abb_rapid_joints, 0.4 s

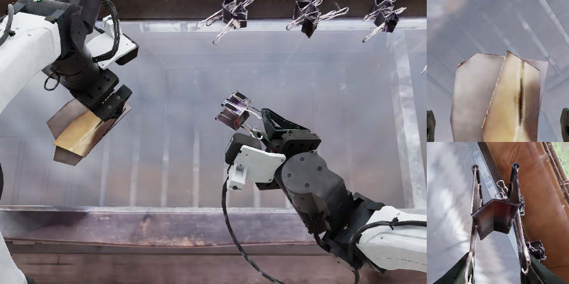R joints 52 90 23 44 24 -47, 290 -53 105, 84 41 -35, 51 -38 78, 39. L joints -12 115 83 -56 0 27, 371 230 50, 3 0 -100, -64 -77 -2, 97. Camera -1 -7 864, 33 4 -94, 1 -100 -4
T_ROB_R: MoveAbsJ [51.6,89.6,22.9,44.4,23.9,-46.6], vmax, fine, tool0;
T_ROB_R: g_MoveTo 39.0;
T_ROB_L: MoveAbsJ [-12.1,115.1,83.3,-56.4,-0.3,27.3], vmax, fine, tool0;
T_ROB_L: g_MoveTo 97.3;

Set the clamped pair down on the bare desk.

T_ROB_R: MoveAbsJ [61.7,108.5,31.5,69.6,31.7,-79.0], vmax, fine, tool0;
T_ROB_R: g_MoveTo 28.9;
T_ROB_L: MoveAbsJ [-12.7,120.5,88.2,-58.4,0.2,27.8], vmax, fine, tool0;
T_ROB_L: g_MoveTo 98.2;
